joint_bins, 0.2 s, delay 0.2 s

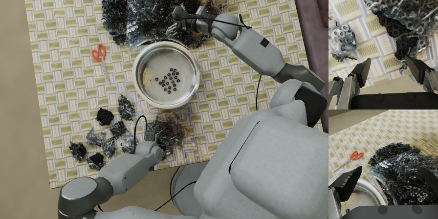R joints -74 59 42 102 25 -35 -16, 538 -362 257, 82 13 -56, 15 -99 -1, 100. L joints -19 -68 115 -105 -104 25 -29, 261 115 57, 0 0 -100, -87 -49 0, 64. Camera 216 101 1482, 8 -13 -99, -82 -58 1

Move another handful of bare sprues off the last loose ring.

128 128 128 128 128 128 128 255 138 133 114 127 95 107 103 188
